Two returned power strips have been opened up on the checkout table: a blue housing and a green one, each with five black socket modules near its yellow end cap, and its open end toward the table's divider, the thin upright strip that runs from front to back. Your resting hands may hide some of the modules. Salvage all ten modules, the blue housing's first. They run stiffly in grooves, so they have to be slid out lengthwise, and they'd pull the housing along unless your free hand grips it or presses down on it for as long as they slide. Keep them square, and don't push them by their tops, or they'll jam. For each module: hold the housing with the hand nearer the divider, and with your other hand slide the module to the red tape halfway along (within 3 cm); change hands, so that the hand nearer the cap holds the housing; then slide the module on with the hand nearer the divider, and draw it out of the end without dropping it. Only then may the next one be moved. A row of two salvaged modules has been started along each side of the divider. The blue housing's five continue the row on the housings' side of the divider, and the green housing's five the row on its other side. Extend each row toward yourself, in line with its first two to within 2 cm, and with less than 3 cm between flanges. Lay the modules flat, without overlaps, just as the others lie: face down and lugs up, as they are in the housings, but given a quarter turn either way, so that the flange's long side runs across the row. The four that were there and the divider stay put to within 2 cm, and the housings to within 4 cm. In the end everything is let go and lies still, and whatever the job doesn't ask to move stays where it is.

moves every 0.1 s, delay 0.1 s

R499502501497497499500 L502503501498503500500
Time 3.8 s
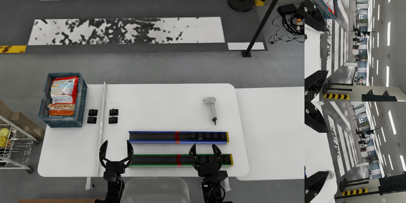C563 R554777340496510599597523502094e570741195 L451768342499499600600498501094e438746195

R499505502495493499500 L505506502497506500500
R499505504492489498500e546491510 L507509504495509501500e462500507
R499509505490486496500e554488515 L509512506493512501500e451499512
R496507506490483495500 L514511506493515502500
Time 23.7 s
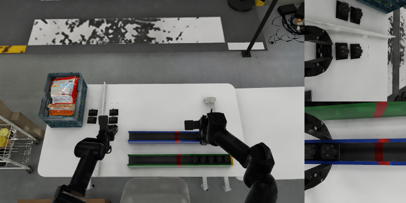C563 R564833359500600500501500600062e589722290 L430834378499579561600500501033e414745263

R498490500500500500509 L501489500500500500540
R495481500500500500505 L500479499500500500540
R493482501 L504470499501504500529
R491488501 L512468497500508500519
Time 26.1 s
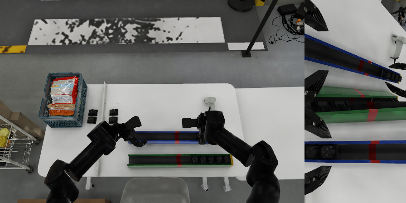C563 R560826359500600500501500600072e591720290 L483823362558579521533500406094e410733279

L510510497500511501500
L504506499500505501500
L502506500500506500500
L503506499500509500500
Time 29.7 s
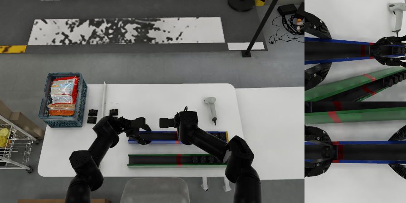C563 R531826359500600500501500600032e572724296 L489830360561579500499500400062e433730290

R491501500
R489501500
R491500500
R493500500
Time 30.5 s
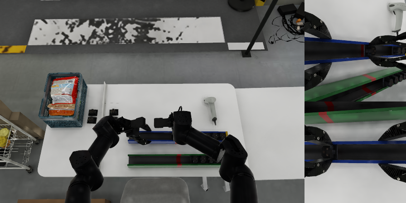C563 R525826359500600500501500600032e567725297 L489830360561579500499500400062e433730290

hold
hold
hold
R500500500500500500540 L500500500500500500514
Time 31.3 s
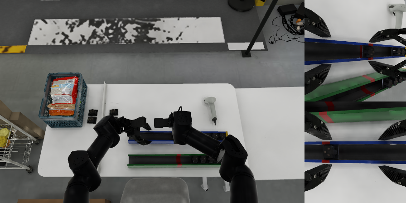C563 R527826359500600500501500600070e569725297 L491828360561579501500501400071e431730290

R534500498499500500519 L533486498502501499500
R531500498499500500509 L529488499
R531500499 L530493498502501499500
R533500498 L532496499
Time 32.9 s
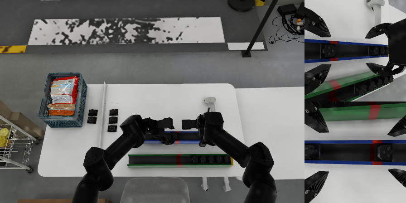C563 R561831359501600499501501600095e588723290 L523823359562579504499506400071e443730291

R504503499 L504499501
R504503499 L505499501502500500500
R505504500 L506500501e500497503
R506503500 L505500498e502496503
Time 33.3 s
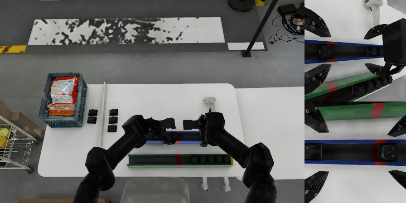C563 R563832359501600499501501600095e588723290 L526823359562578505500507400071e445730291

R503501499
hold
hold
hold
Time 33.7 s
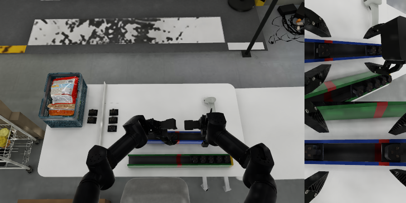C563 R564832359501600499501501600095e588723290 L526823359562579505499507400071e445729291

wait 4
R499501500500500500460 L499500501500500500460
R499501500500501500460 L498501502500500500460
R499501500500501500460 L499501501500500500460
R499500501500500500460 L502500500500500500460
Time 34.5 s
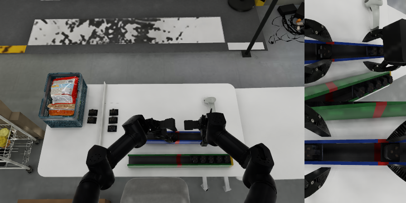C563 R564833358500600499502501600071e588723290 L525823359561579506500507400042e445729292

R500500500500500500460 L502499499500500500464
R500500500500500500460 L502499499500500500468
R499500500500500500460 L491499499498501499468
L481500500496501499468
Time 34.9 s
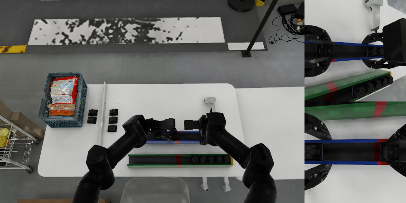C563 R563833359500600499502501600062e588723290 L525823359561579505499507400033e444729292

L469500503496499500490
R502500500 L463501503496499501490
R502500500 L468501502497499501490
R502500500 L469500502
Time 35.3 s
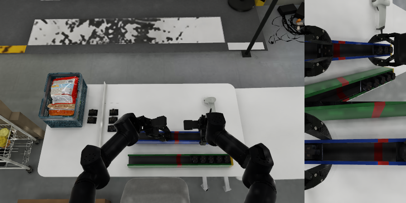C563 R563833359500600499502501600062e588723290 L514823359562579500499501400032e439728292

L465500501
L469501501
L470501500
L467501499
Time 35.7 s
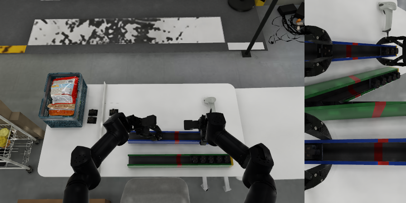C563 R563833359500600499502501600062e588723290 L502823360561579500499501400032e430728291

L468501500
L470501500
L467501499
L468501501
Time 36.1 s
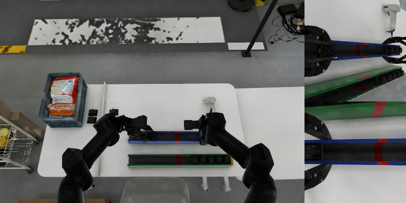C563 R563833359500600499502501600062e588723290 L490823359562579500499501400032e423728290

L468501501
L466501500
L467502501
L467501501
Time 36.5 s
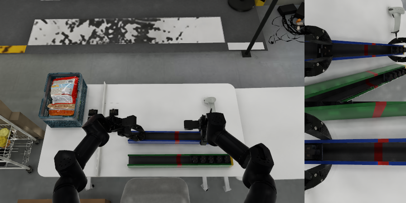C563 R563833358500600499502501600062e588723290 L477823360562579500499501400032e418727288

L465501500501499500490
L466502501
L467502501502499500490
L465501500503500500490
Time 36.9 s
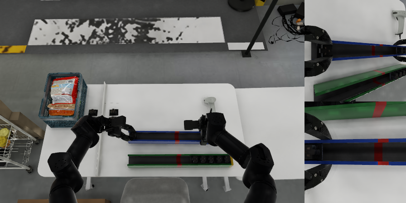C563 R563833359500600499502501600062e588723290 L465823360562578501499503400032e415727288

L466502501
L464499502502498501490
L464496502502498501490e493498498
R503501500 L468493502501493501490
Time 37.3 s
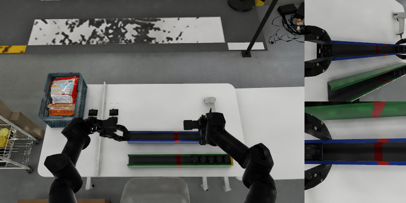C563 R562832359500600500501500600062e588723290 L454823360563578503497506400032e413726286

R506501499 L474492504500487502490
L494489498499487500490
L501490498499485498490
L495494498499482499490
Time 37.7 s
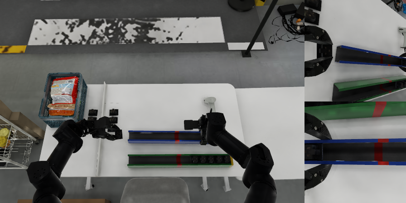C563 R563833359500600500502500600062e588723290 L444819362559579515517506402032e398724278

L493497498499482499490
L493500497499483499490
L492503498498482500490
L492504498498481500490
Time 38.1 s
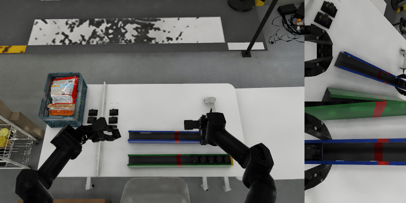C563 R563833359500600500502500600062e588723290 L441819362554579530543505410032e390723269

L492504499499482499490
L491505498499482499490
L490505499499481499490
L491505499499481499490
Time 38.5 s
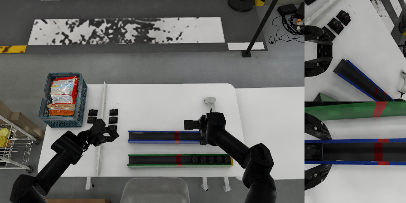C563 R563833359500600499502501600062e588723290 L437820363544579543567503426032e387724264

L491506499499482499490
L492507499499482499490
L493509499499482499490e507515488
L497510499499482499490e510518489
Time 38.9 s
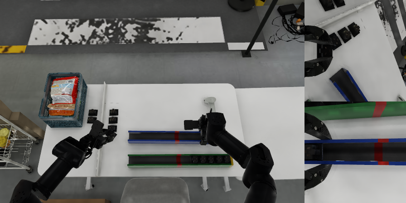C563 R563833359500600499502501600062e588723290 L432823364531579553585502447032e387727260

L497510500499481499490
L498510500499481499490
L499510500499481499490
L500511500500482499490
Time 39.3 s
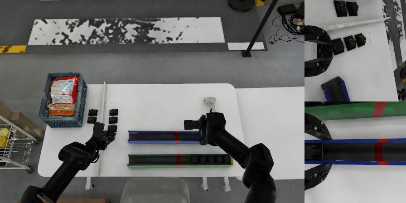C563 R563833359500600499502501600062e588723290 L430827364516579560596501473032e392733256

L500511500500482499490
L501508498499489499490
L501506499499494500490
L497506501500493501490
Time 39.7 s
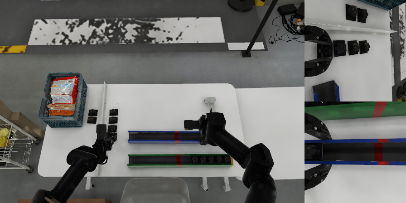C563 R563833359500600499502501600062e588723290 L430830365504579561600500493032e398739255

L502508500500492499490
L501509500500495499490
L500508500
L499506500
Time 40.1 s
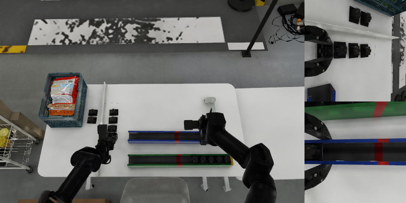C563 R563833359500600499502501600062e588723290 L430833365499578562600500501032e401741255

L501503499
hold
hold
hold
R500500500500500500514 L501499500500501500540
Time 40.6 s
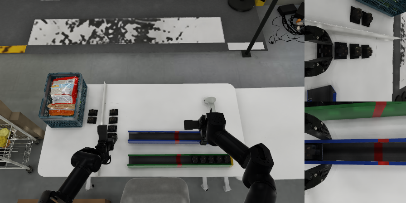C563 R563833359500600499502501600062e588723290 L430834365499579562600500502032e401742255

R500500500500500500511 L501499500500501500540
R503494500500500500510 L499489500500500501540
R506488500500500500505 L499480500499500501540
R513485501 L507471501500505500529
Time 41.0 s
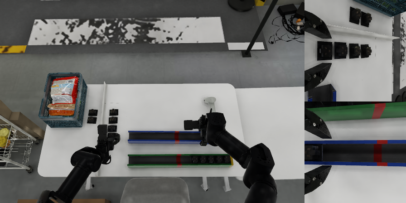C563 R563831358500600499501501600072e589723289 L430832365499579561600501501069e400741255

R516486502 L513466501501509500519
R513490502 L511473501501507499509
R510493501 L518486501501511499500
R509495501 L526495499500517500500
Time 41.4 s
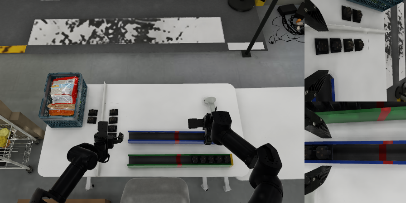C563 R568827358500600499501501600072e593720288 L435821365506579562600500491094e396737255

R508497501 L529498498499519501500
R504499501 L528499498500519501500
R502500500 L528500498500519500500
R502500500 L527501497500519500500
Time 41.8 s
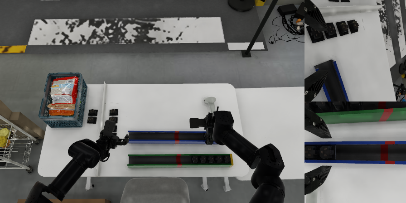C563 R570826358500600499501501600072e595720288 L448820364522579558593500464094e394734259

R502500500 L526500498500519501500
R502500500 L526501498500519501500
R502500500 L528500498500519500500
L529500498500519500500
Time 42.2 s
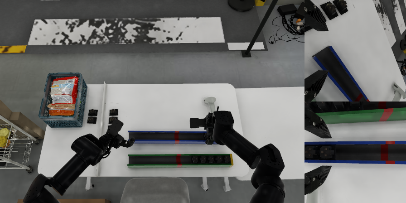C563 R570826358500600499501501600072e595720288 L459821363537579549579500439094e395732265

L529500498500519500500
L529501498500519500500
L528502498500518501500
L527502499500518501500
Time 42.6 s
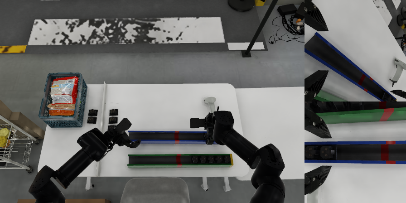C563 R570826358500600499502501600072e595720288 L471821361550579537559500419094e399730272

L527505499500519500500
L523509499500518500500
L512508499499510501500
L508509500500509501500
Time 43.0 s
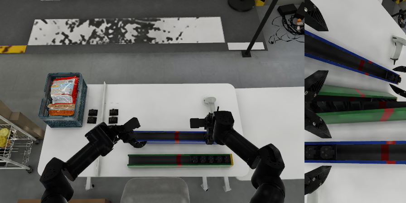C563 R570826358500600499502501600072e595720288 L482823360557579523537500407094e407730280

L510509500500512500500
L510510499499512500500
L503506501500506501500
L501506501500506501500
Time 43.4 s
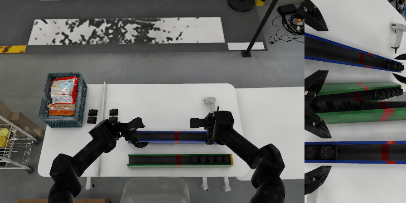C563 R570826358500600499502501600072e595720288 L486826360560579514522500403094e414730284

L504506499500509500500
L504506500500509500500
L502506500500508501500
L502506501500508501500
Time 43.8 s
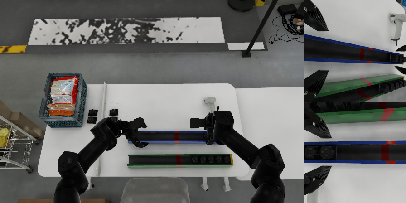C563 R570826358500600499502501600072e595720288 L488828360562579507510500401094e421730287

L504506501500509500500
L501505501500506501500
L496504502
L496501501
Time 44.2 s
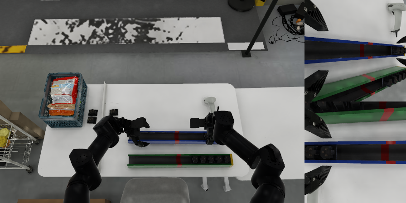C563 R570826358500600499502501600072e595720288 L489830360562579500500501400094e432729291

hold
hold
hold
hold
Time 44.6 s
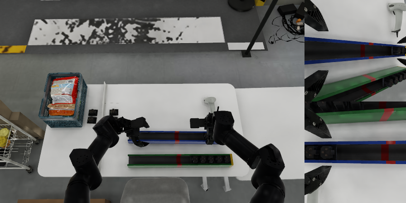C563 R570826358500600499502501600072e595720288 L489830360561579500500501400094e433729291

hold
hold
R500500500500500500460 L499500500500500500460
R501499500500500500460 L498501501500500500460
R501499500500500500460 L499500501500501500460e513499503
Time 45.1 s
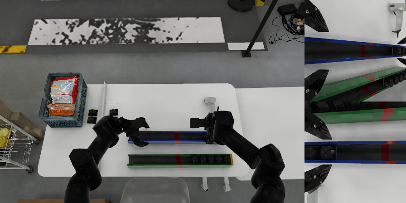C563 R570826358500600499502501600058e595720288 L488830360561579500500501400085e433729291

R499500500500500500460 L501500500500500499460e510499502
R498500500500500500464 L502499501500500499460
R498500500500500501469 L501499501500500500460
R488500500500500501469 L501499501500500500460
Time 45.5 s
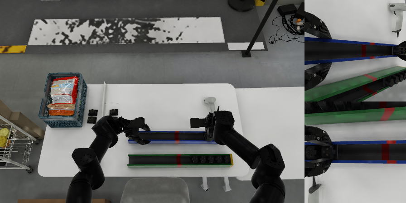C563 R570826359500600500502500600032e595720288 L488830360561579500499500400062e436729292

R479500500500500500469
R467500500
R464500500 L502500500
R471500500 L502499500
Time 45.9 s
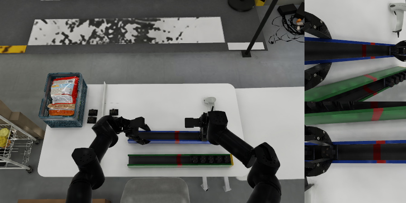C563 R562826359500600500503500600032e591721289 L488830360561579500499500400062e436728292

R471499500
R469500500
R471500500
R473500501
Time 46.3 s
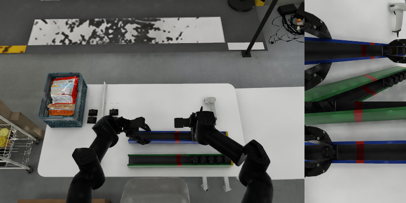C563 R549826359500600500502500600032e584723292 L488830360562579500499500400062e436728292

R471500501
R472500500
R477500500
R480500501
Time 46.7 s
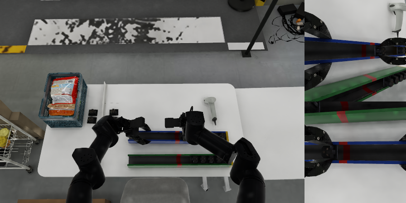C563 R538826359500600500502500600032e577725294 L488830360562579500499500400062e436728292

R477500500
R488501500
R492501500
R492500501
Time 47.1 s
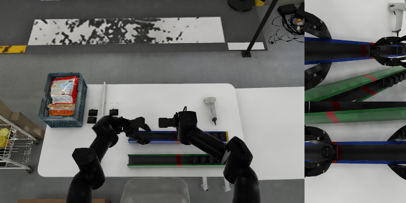C563 R530826359500600500502500600032e571725296 L488830360562579500499500400062e436728292

R489500500
R492500500
R494500500
R495500501
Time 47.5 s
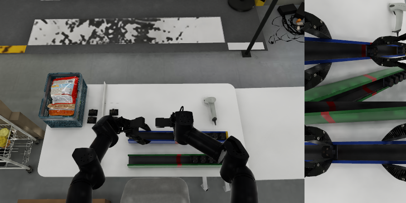C563 R526826359500600500502500600032e568726296 L488830360562579500499500400062e436728292

R494500500
R494500500
R496500500
hold
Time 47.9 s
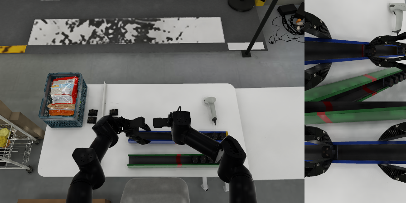C563 R524826359500600500502500600032e566726297 L488830360562579500499500400062e436728292

hold
R502501500
R502501500
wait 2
R501500500500500500540 L500500500500500500514
R501499500500500500540 L500500500500500500510
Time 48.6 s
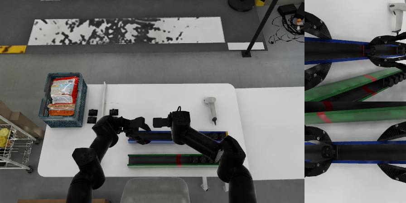C563 R524826359500600500502500600033e566726297 L488830360562579500499500400063e435728292

R512500500500500500540 L509495500500500500508
R522500500500500500540 L518491498501500501500
R532500500500500500529 L528488497
R534499499500500500519 L533487496501502500500
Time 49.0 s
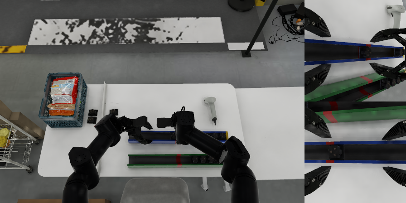C563 R530826359501600500502500600080e570725296 L493827361561579501500501400071e431728291

R530500499500500501510 L529490497502501500500
R529500499 L529494497
R532500499 L529499497501500500500
R525500500 L523500498
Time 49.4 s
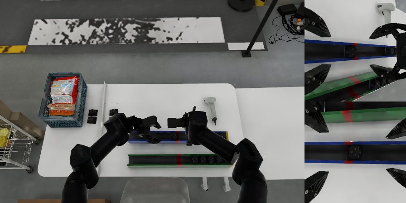C563 R544826359500600500501500600095e580724293 L506823360562579503500504400071e431727292

R522502500 L521502497501501501500
R521504500 L521504499
R519504500 L518502498
R515506499 L512503499501500501500
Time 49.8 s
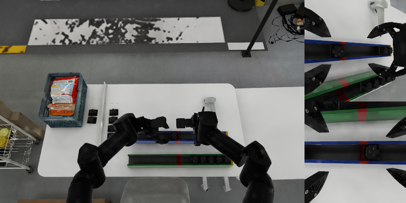C563 R554827359500600500501500600095e586723291 L516822360562578503499505400071e437728293

R513507500 L509505500
R515507500 L513504497
R508504500 L506504498
R505503500 L504504499
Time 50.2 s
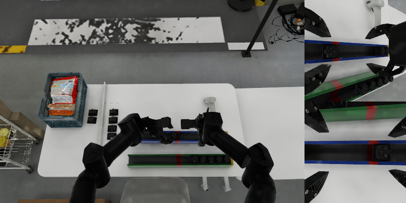C563 R559829359500600500501500600095e588723290 L521822360562578504499506400071e441727293

R506504500 L504504499501499501500
R507505500 L507502499
R506504500 L505504497
R503502500 L502504498
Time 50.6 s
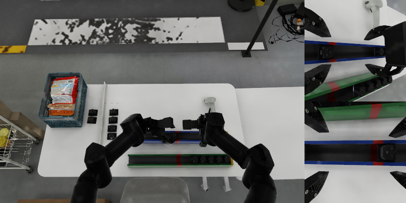C563 R561831358500600500501500600095e588724289 L524822360562578505500507400071e443728293

R504502501 L502504498
R505503501 L503504498
R504503500 L504503498
R502502500 L501503498
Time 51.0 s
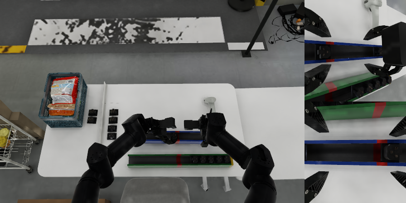C563 R563832359500600500501500600095e588724289 L526823360562578505500507400071e445727293

L499503499
L498503499
L498503498
L498503498
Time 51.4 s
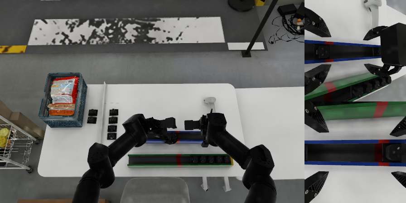C563 R564833358500600500502500600095e588724289 L526822360562578505500507400071e446727293

L497504499
L497504499
L500502499
L501500499
